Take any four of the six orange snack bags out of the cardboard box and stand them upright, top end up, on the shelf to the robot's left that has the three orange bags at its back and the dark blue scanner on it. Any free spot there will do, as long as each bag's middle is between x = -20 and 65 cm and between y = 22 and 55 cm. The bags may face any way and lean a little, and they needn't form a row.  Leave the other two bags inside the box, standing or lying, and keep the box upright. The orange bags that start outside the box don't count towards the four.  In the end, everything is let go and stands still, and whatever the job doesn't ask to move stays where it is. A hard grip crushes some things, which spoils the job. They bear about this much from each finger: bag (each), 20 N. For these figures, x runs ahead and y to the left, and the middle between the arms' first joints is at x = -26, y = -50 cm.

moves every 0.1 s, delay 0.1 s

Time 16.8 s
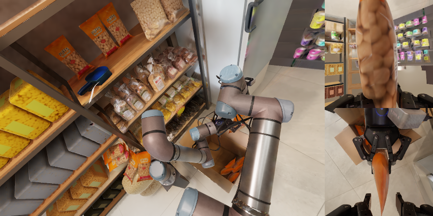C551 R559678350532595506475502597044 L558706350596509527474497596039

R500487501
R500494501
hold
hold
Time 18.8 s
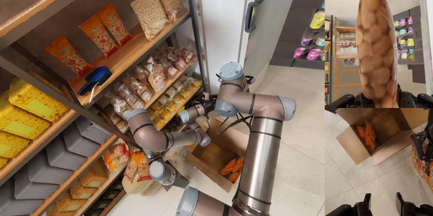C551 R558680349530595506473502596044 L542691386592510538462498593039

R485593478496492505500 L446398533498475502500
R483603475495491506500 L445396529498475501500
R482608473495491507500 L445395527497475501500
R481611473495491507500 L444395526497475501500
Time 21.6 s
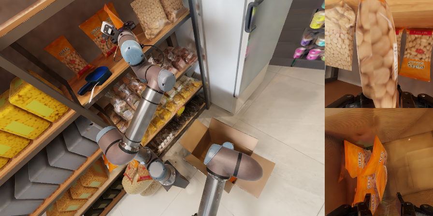C551 R540856322508600495442509581044 L418562437463499593408513463039

R500509499 L457508587500497500500
R501505499 L457508587500497500500
R501503500 L457509587500497500500
R501502500 L458509586500497500500
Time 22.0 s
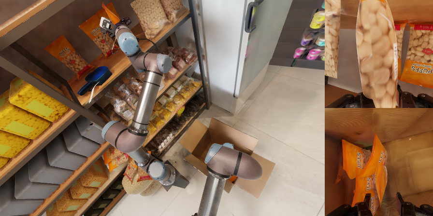C551 R540858322508600495442509581044 L408564458460499592409513460039

L459509586500497500500
L465508574
L470508563
L480507543
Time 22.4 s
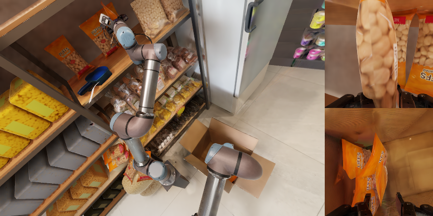C551 R541858322508600495442509581044 L400565475458499591410513459039

L487505527
L493504515
L497503508
L499502505
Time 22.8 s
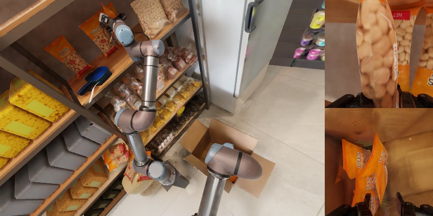C551 R541858322508600495442509581044 L396566483457499591410514458039

L500502503
L501502502
L501501501
hold
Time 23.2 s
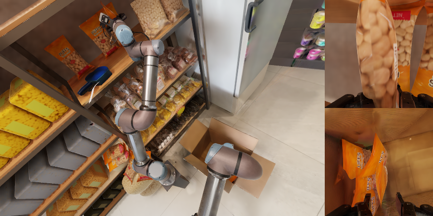C551 R541858322508600495442509581044 L396566484458499591410513458039

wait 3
R500509500 L501503499501499500500
R501519499 L501507499
R502539498 L501510499502499501500
R503558497500499500500 L500511497
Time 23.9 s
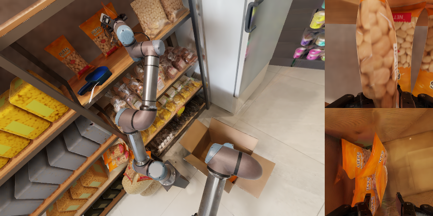C551 R541860322508600495442509581044 L396568484457499590410513458039

R505569496 L500509497
R505574496500498500500 L500506498
R505571496 L499503498501499500525
R504566496 L499501498501499500525
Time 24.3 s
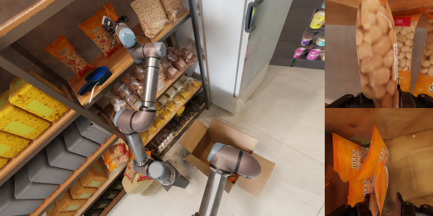C551 R542876322508600495441509580044 L397570484457497590410513457039

R504561496 L499499498501499500525
R504558496 L499499498500500500525
R504553496 L499499499500500500516
R503548496
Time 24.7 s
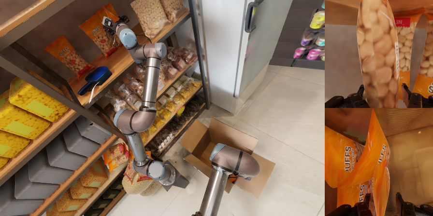C551 R543890321508600495441509580044 L396570484456497590411514457064

R502535496 L504499490
R501524497 L509500482
R501514498 L518500463
R500508498 L526500447
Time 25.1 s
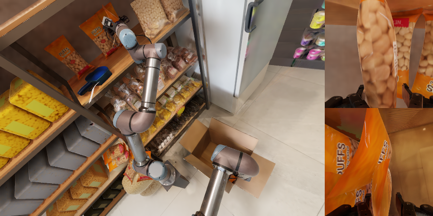C551 R543898321508600495441509580044 L398570481456497590411513457064

R500505498 L532500434
R500504498 L537500426499501500500
R500503499 L544500417495506501500
R500502499 L551500411491510502500
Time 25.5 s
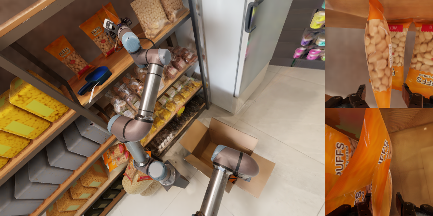C551 R543899320508600495440509580044 L406570465457498590410513458064

L557500405487514503500
L561500402485517504500
L560500404485517505500
L558500407485517505500
